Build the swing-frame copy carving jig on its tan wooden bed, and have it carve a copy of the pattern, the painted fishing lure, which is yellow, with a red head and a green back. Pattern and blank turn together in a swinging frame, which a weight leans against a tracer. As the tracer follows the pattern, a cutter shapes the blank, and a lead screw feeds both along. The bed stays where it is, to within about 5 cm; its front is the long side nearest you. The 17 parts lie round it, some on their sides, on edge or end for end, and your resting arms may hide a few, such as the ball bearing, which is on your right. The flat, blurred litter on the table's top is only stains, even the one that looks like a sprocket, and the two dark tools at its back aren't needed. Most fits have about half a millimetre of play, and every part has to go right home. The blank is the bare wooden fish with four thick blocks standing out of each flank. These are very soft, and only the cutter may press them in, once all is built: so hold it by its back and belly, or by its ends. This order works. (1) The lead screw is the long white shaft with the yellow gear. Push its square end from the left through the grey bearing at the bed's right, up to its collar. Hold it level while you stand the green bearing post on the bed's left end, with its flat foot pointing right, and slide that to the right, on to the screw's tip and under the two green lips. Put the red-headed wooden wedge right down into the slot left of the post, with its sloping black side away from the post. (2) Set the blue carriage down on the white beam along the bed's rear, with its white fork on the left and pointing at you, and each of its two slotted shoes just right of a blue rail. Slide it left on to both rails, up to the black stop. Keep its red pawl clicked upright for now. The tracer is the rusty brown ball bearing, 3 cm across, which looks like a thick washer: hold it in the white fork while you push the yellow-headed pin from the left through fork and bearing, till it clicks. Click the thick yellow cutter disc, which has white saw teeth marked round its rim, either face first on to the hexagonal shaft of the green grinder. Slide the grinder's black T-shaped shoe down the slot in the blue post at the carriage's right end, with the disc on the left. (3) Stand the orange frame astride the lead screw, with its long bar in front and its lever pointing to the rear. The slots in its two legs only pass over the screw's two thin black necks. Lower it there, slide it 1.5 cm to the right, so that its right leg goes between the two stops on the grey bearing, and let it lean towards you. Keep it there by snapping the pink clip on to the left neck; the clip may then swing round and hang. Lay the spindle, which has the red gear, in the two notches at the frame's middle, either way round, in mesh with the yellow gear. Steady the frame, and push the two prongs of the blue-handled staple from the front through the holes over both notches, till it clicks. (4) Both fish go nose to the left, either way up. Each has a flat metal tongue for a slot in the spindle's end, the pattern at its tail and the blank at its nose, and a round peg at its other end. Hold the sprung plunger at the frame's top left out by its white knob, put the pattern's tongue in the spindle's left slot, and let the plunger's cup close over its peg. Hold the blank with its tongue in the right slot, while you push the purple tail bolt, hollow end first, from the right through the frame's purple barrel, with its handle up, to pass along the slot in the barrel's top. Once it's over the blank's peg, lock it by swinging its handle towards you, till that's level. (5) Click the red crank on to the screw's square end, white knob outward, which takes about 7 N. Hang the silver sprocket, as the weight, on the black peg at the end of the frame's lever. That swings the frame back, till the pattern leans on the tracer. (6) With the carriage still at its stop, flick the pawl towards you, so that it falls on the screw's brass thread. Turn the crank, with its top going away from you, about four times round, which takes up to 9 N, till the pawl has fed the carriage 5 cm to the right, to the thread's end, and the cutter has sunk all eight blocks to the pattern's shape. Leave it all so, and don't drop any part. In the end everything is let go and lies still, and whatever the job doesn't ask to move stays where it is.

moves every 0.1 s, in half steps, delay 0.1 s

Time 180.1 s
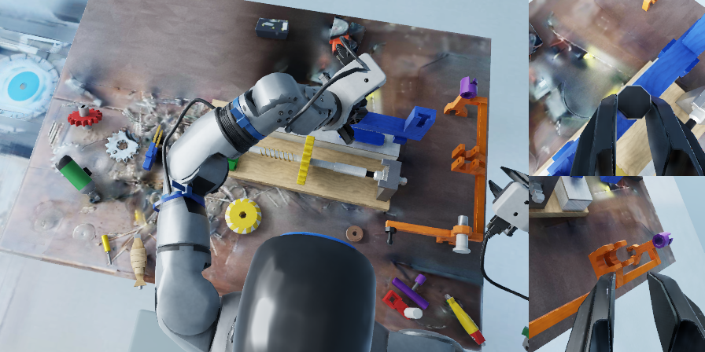C572 R588675306467554577546438563023e586670232 L538675335558572538555499417018e477651301

L507484503501498494490
L507484503501498494490
L507484503501498494490
L506484501501500492490
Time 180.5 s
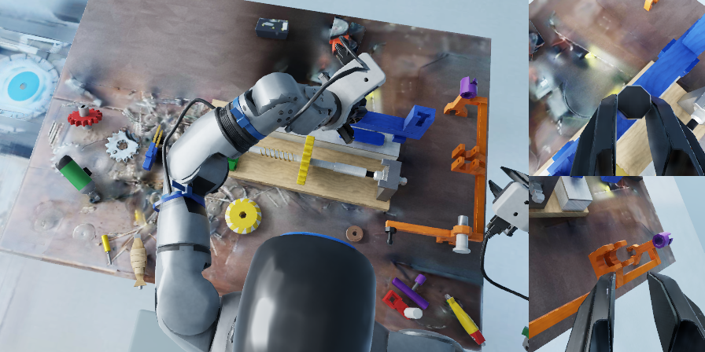C572 R588675306467554577546438563023e586670232 L538675335558572539556500417018e477651301

L506484501501500492490
L506484501501500492490
L507484503501498494490
L507484503501498494490
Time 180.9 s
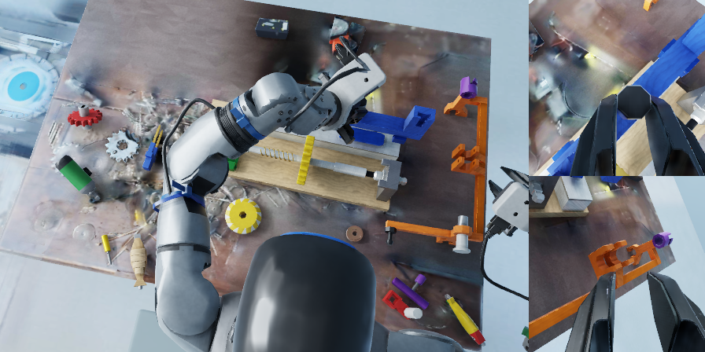C572 R588675306467554577546438563023e586670232 L538675335558572539556500417018e477651301

L507498503501498494490
L507506503501498492490
L506512501501500492490
L507502503503500493490
L505498503503498493490
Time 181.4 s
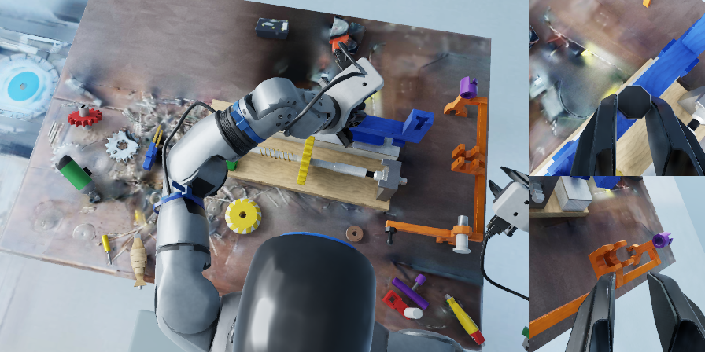C572 R588675306467554577546438563023e586670232 L538678334558572538556499417018e477653301

L505498505503498493490
L505500503501498494490
L503498506501498494490
L503500504501498494490
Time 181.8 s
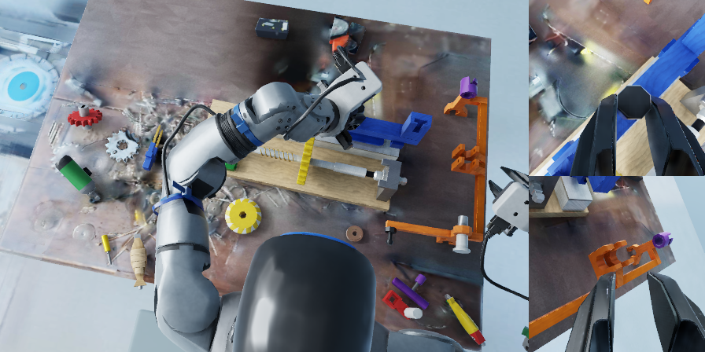C572 R588675306467554577546438563023e586670232 L538680334559571538556499417018e476654301

L505500503501498494490
L505498505501498494490
L505492505503498493490
L505490505501500494490
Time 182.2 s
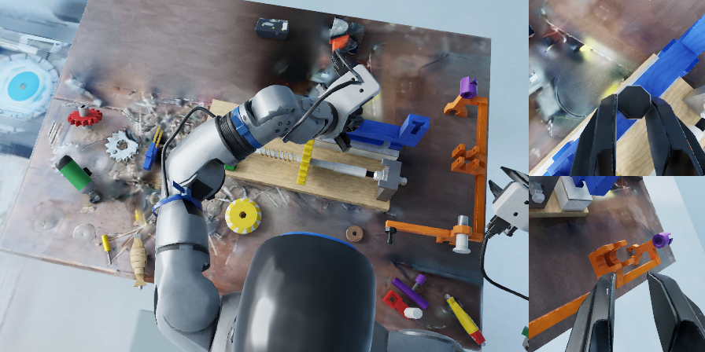C572 R588675306467554577546438563023e586670232 L538682334558572538556499417018e476656301

L505488503
L505486505
L503484506503496495490
L503484508503496495490
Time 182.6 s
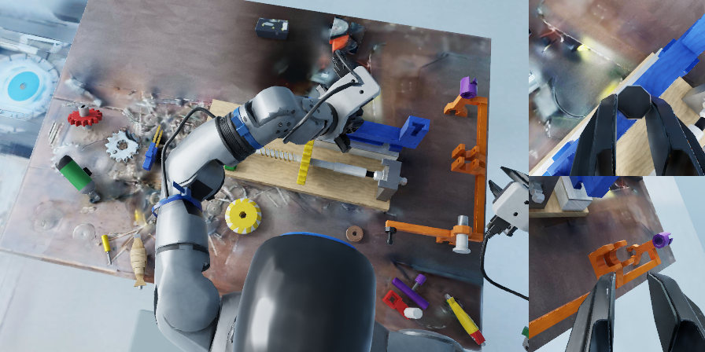C572 R588675306467554577546438563023e586670232 L538683334559572538555499417018e476656301

L505484505503498493490
L506484501501500494490
L506484501501500494490
L507486503501498494490
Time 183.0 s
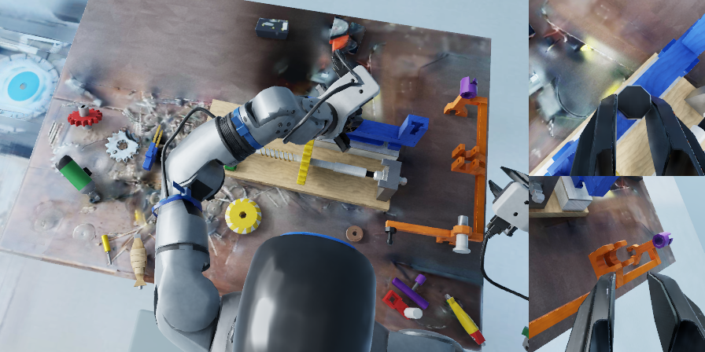C572 R588675306467554577546438563023e586670232 L538683335558572539556500417018e476656301

L507484503501498494490
L507484503501498494490
L507486503501500494490
L507484503501500494490
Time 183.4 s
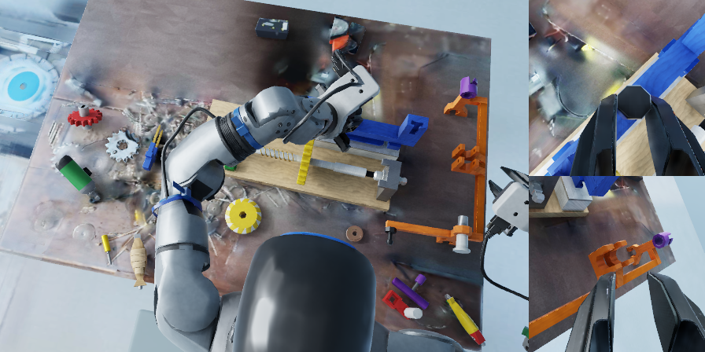C572 R588675306467554577546438563023e586670232 L538683335558572539556500417018e476656301

L507484503501500494490
L505484505501498494490
L505484505501498494490
L505484505501498494490
L505484505501498494490
L505484505501498494490
L505484505501498494490
L505484503503498493490
L507484503503498493490
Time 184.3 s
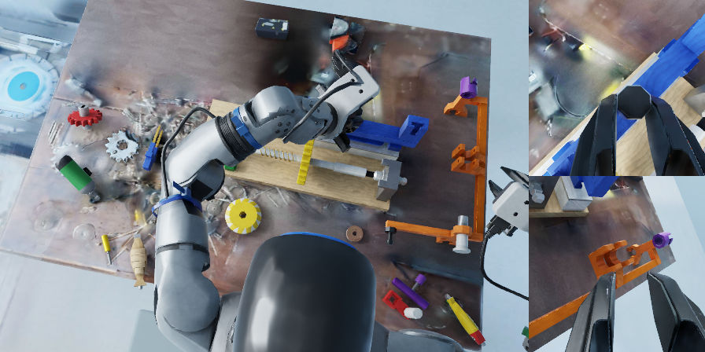C572 R588675306467554577546438563023e586670232 L538683334558572538555499417018e476656301

L507484503501498494490
L505488503
L505488503
L506488501
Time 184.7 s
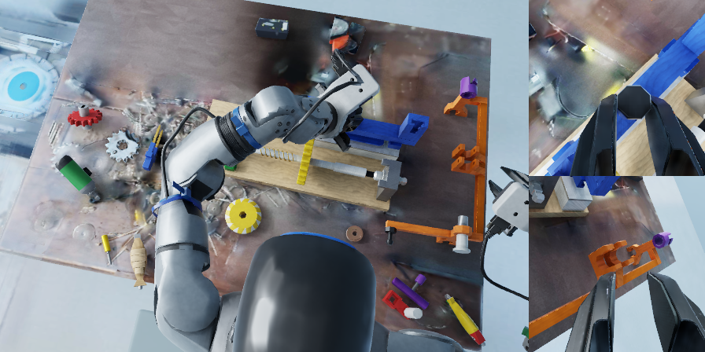C572 R588675306467554577546438563023e586670232 L538682335558571539556499417018e476656301

L506488501
L506488501
L506488501
L506488501
L506490501
L506492501
L506492501
L508494501
L506496499
L506498499499502496490
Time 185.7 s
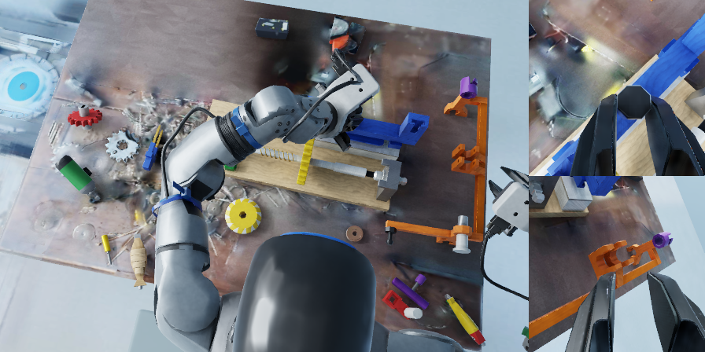C572 R588675306467554577546438563023e586670232 L538682335559571539556499417018e476656301

L504500499
L502500502
L502498502
L502502502
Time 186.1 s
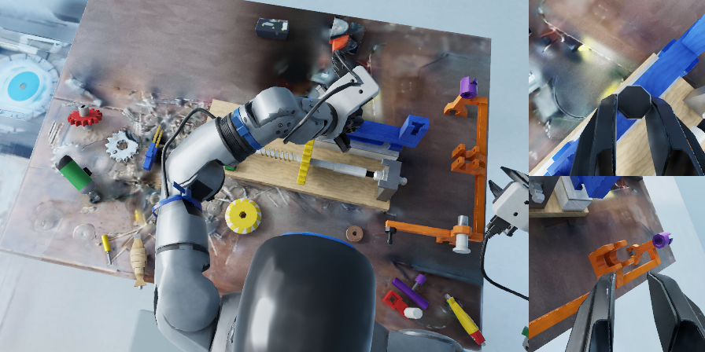C572 R588675306467554577546438563023e586670232 L538683334559571538555498417018e476656301

L503504504
L505506503
L505504503
L505502503
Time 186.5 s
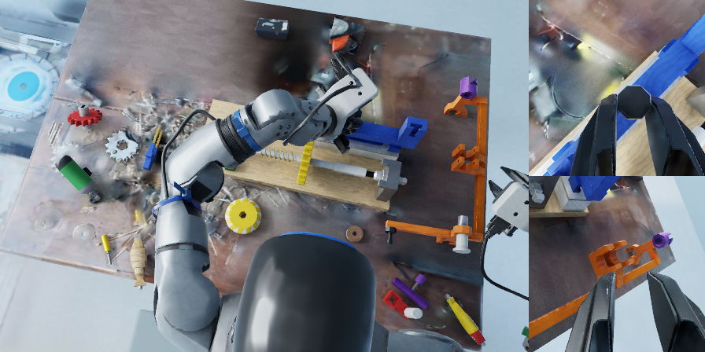C572 R588675306467554577546438563023e586670232 L538685335559571538556498417018e476657301

L504502501
L504498501
L504496499
L504494501
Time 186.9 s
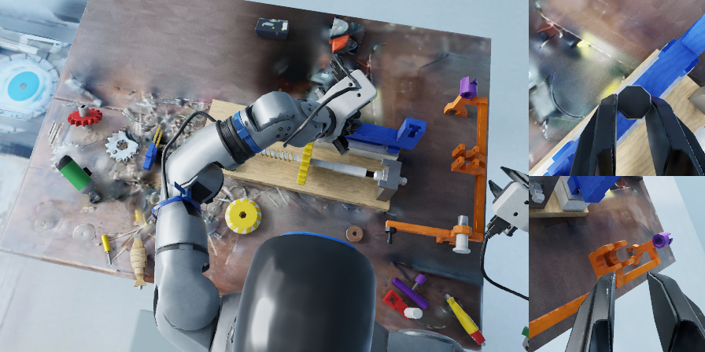C572 R588675306467554577546438563023e586670232 L538686335559571538555498417018e475658301

L504494501
L504494501
L504494501
L504494501
L504494501
L504494501
L504494501
L504494501
L502494502
L502494502
L502494502
L502494502
L502494502
L502494502
L502494502
L502496500
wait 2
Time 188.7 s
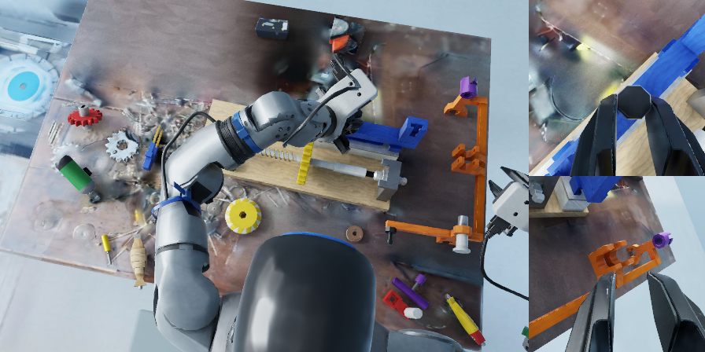C572 R588675306467554577546438563023e586670232 L539686335560570538555498417018e475658301

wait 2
L498502500500500502490
L496504501499500504490
L494506499499500506490
L494508499499500506490
L496510499
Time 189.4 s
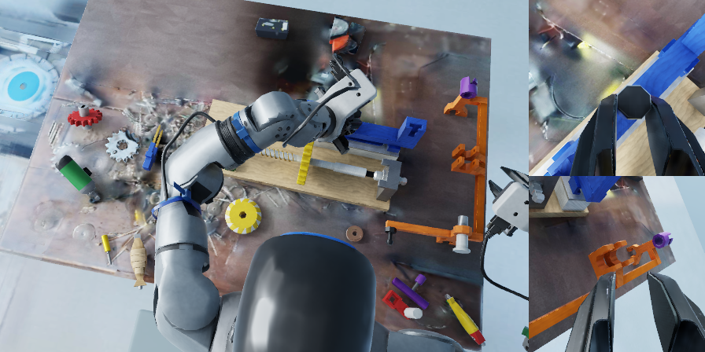C572 R588675306467554577546438563023e586670232 L538686335559571538556498417018e475658301

L498512500
L500510498
L500508500
L500506498
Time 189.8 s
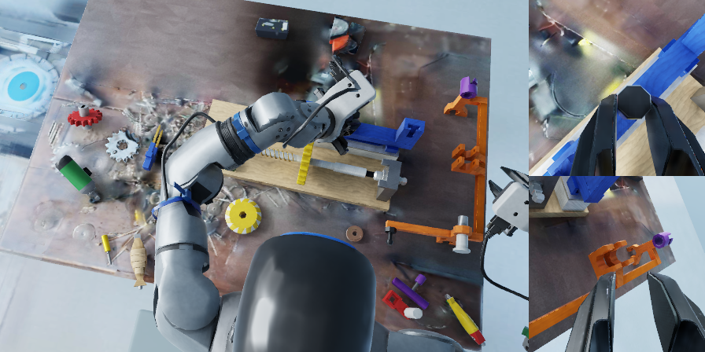C572 R588675306467554577546438563023e586670232 L538687335558572538556499417018e475658301

L500506498
L500506498
L500504498
L500504498
L500506498
L500506498
L500504498
L500506498
L500506498
L500504498
L500506498
L500506498
L500506498
L500506498
L500504498
L500504498
L500504498
L500504498
L500504498
L500504498
L500504498
L500504498
hold
L498502498
L496502499
L496500499
L494500501
L492500501
L490502502
L490502502
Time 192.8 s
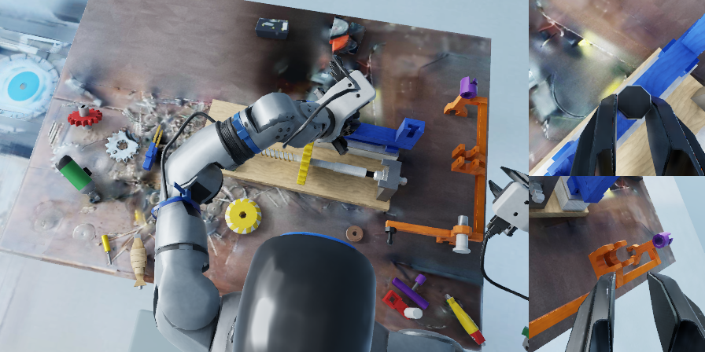C572 R588675306467554577546438563023e586670232 L538687335559571538556499417018e475658301

L490502503
L491502505500498502490
L489504506
L485504506
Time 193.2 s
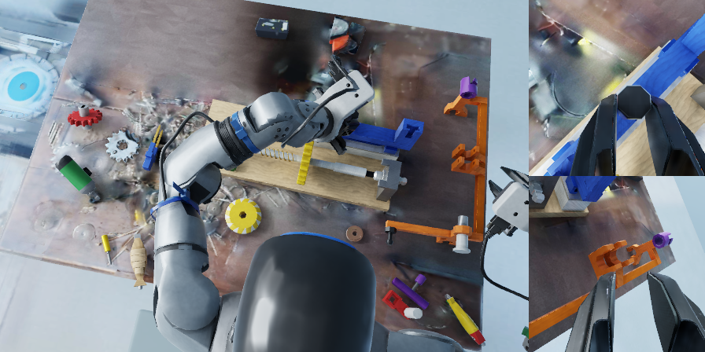C572 R588675306467554577546438563023e586670232 L537687335559572538555499417018e475658301

L481502507
L481502505
L482502503
L482500503
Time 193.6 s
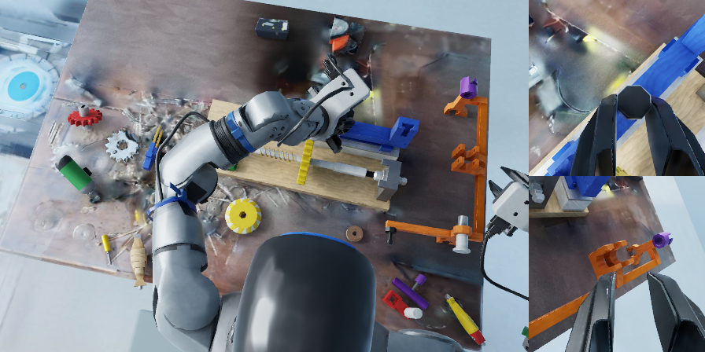C572 R588675306467554577546438563023e586670232 L535687336558572538556499417018e473658300

L480500503
L482500503
L480500503
L481500505
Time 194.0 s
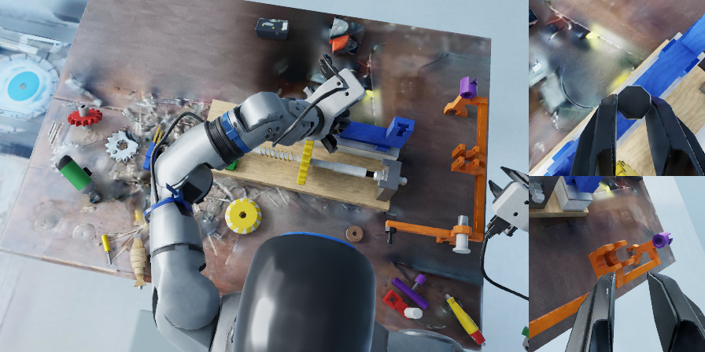C572 R588675306467554577546438563023e586670232 L533687336558572538555499417018e472658300

L483500505
L483500505
L481500505
L481500505
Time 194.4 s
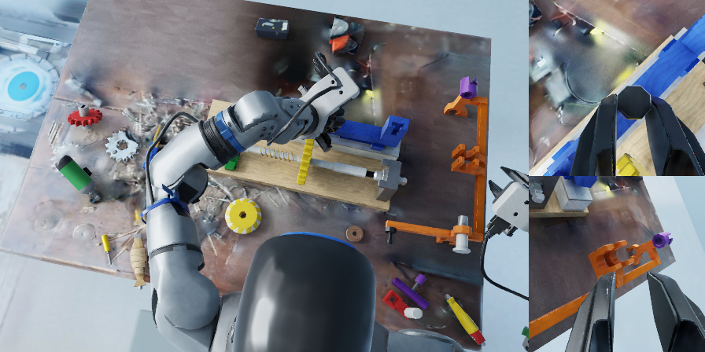C572 R588675306467554577546438563023e586670232 L531687336558572538556499417018e470658300

L484500502
L484502502
L484500504
L483500505
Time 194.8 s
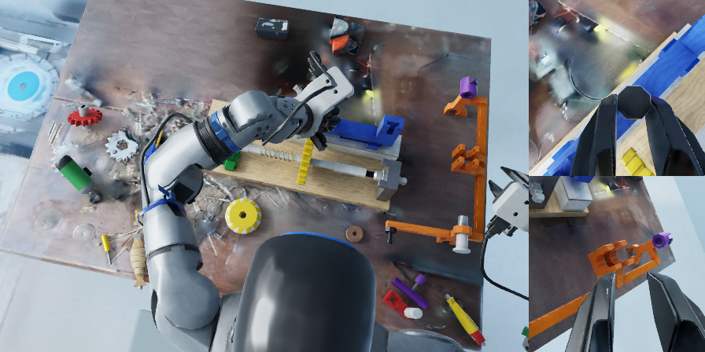C572 R588675306467554577546438563023e586670232 L529687337558572538555499417018e468658300

L483500505
L481500505
L481500505
L484500504
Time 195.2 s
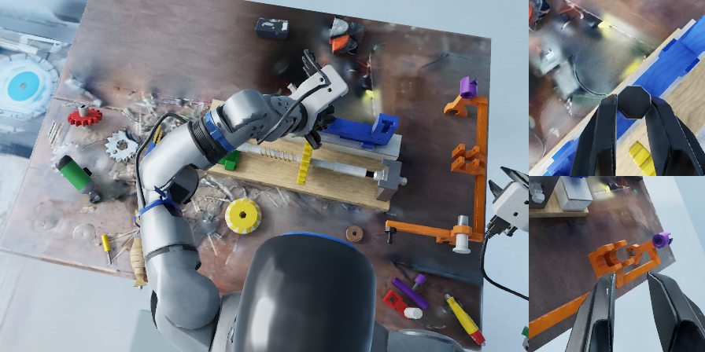C572 R588675306467554577546438563023e586670232 L527687337558572538556499417018e467657299

L484502502
L484502502
L483500505
L483502505
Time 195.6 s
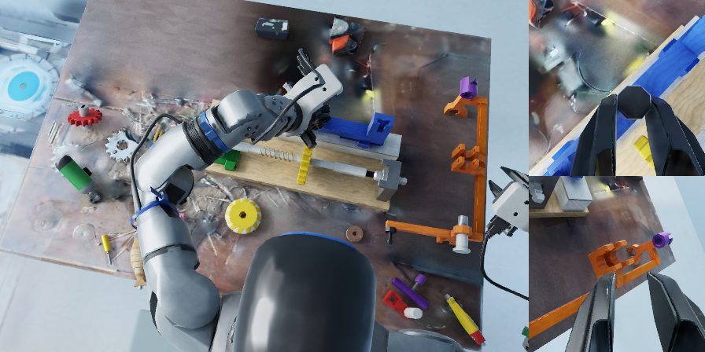C572 R588675306467554577546438563023e586670232 L525687337558572538555499417018e465657299

L481502505
L481502505
L483502505
L484502504
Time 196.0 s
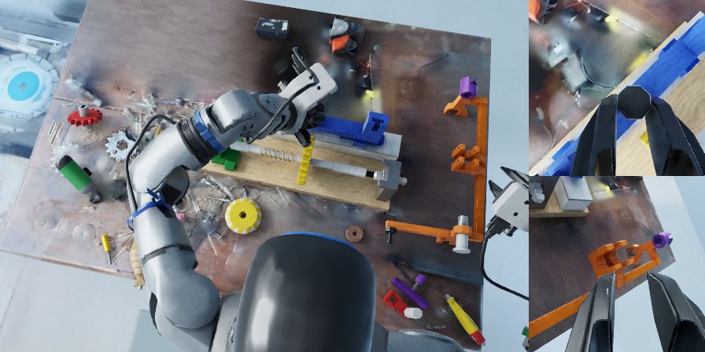C572 R588675306467554577546438563023e586670232 L523687338558572538555499417018e464657299

L483502505
L481502505
L481502505
L481502505
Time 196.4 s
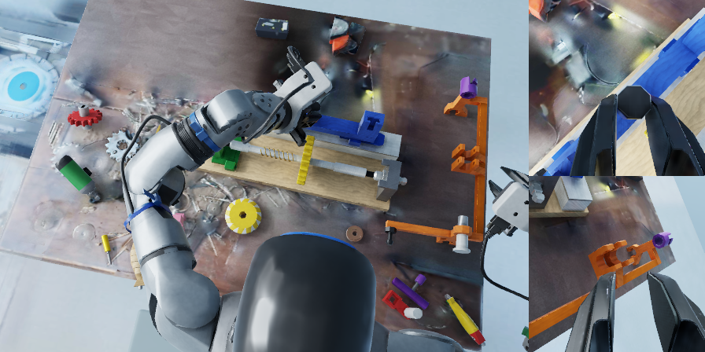C572 R588675306467554577546438563023e586670232 L522687338558572538555499417018e462657298

L481502505
L484502504
L484502504
L483502505
